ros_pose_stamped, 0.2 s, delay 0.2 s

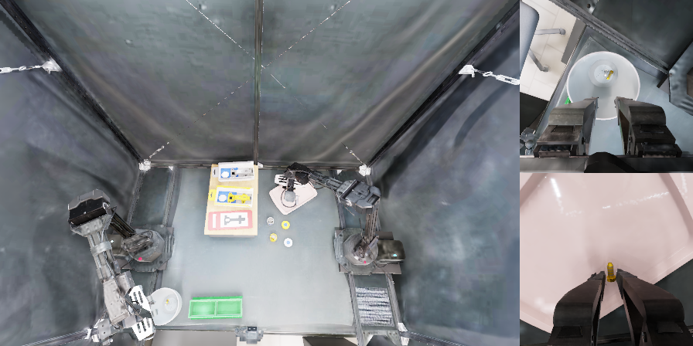R 307 -167 16, -2 0 -100, 14 99 0, 9. L -226 350 173, 2 1 -100, 87 50 2, 19. Camera -164 1 1135, 44 -2 -90, 1 -100 3
right_pose: {position: {x: 0.3071, y: -0.1673, z: 0.0161}, orientation: {x: -0.070, y: -0.998, z: 0.000, w: 0.008}}
right_gripper: {position: 0.0087}
left_pose: {position: {x: -0.2262, y: 0.3500, z: 0.1730}, orientation: {x: 0.500, y: 0.866, z: 0.007, w: 0.008}}
left_gripper: {position: 0.0192}

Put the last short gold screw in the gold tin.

right_pose: {position: {x: 0.2482, y: -0.1491, z: 0.0378}, orientation: {x: -0.169, y: -0.985, z: -0.031, w: 0.010}}
right_gripper: {position: 0.0000}
left_pose: {position: {x: -0.2262, y: 0.3500, z: 0.1729}, orientation: {x: 0.500, y: 0.866, z: 0.008, w: 0.008}}
left_gripper: {position: 0.0203}
